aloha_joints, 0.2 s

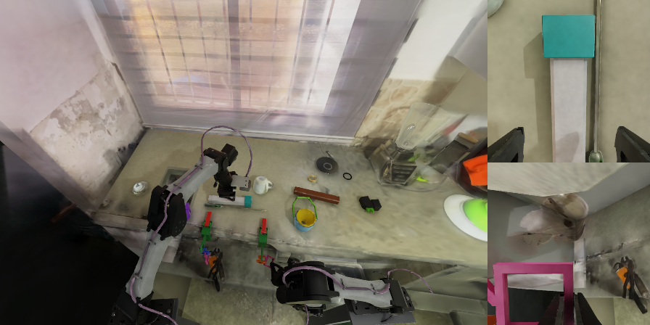R joints 84 159 40 76 50 92, 163 -73 -129, 81 39 -43, -9 -65 -76, 5. L joints -32 142 132 -73 15 65, 410 91 84, -4 -28 -96, -99 13 1, 55. Camera -79 64 875, 64 -3 -77, -4 -100 0
[-0.552, 2.484, 2.305, -1.277, 0.265, 1.138, 0.61, 1.462, 2.772, 0.703, 1.329, 0.872, 1.607, 0.06]

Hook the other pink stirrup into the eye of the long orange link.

[-0.552, 2.484, 2.305, -1.277, 0.265, 1.138, 0.60, 1.494, 2.802, 0.723, 1.295, 0.908, 1.644, 0.00]
